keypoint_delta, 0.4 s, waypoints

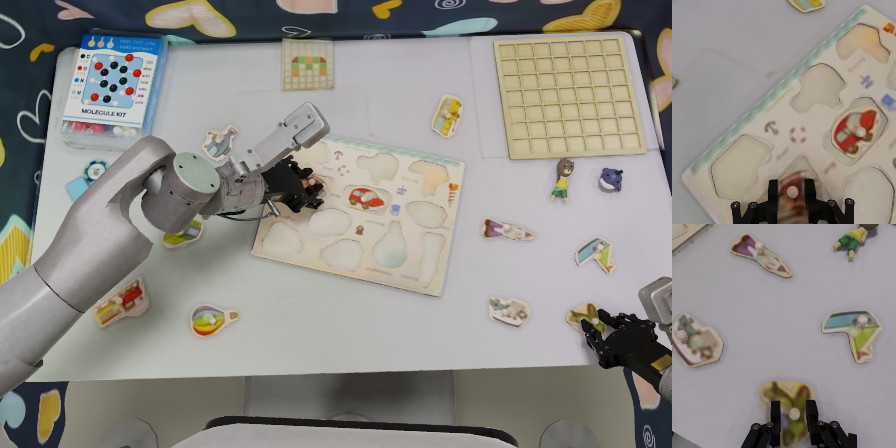R 366 820 85, -31 76 57, 88 0 48, 22. L -52 815 302, 54 77 35, 55 0 -84, 23. Camera 839, -1 96 28, 100 1 0

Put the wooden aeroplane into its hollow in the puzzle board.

R500501502505501503494501498 L503502501497499507504499495
